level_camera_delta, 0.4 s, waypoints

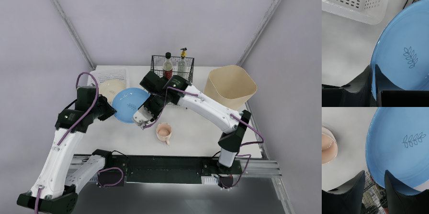R -60 589 336, -51 86 -1, -72 -43 54, 28. L -236 605 343, 7 73 68, 83 -42 37, 3. Camera 837, -1 86 51, 100 1 0

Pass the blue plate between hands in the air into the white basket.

R540440490495522512500 L502494503501500498497
